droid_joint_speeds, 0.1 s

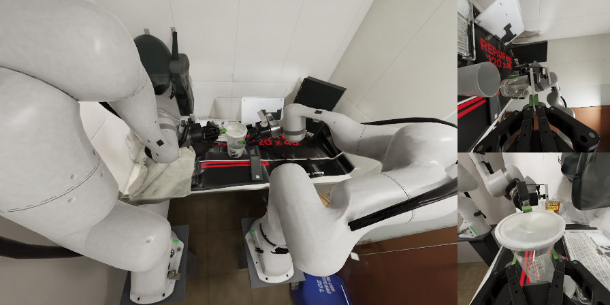R joints 87 -70 -110 -131 5 121 -114, 450 -150 165, -8 97 -21, 100 8 0, 65. L joints -21 9 15 -150 -109 98 69, 437 -69 232, 23 -97 -5, 2 -5 100, 6. Camera -102 -7 719, 63 -11 -77, -11 -99 5

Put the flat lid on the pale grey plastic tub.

[0.00, 0.00, 0.00, 0.00, 0.00, 0.00, 0.00, 0.72, 0.16, -0.34, 0.15, -0.35, 0.10, 0.12, 0.04, 1.00]
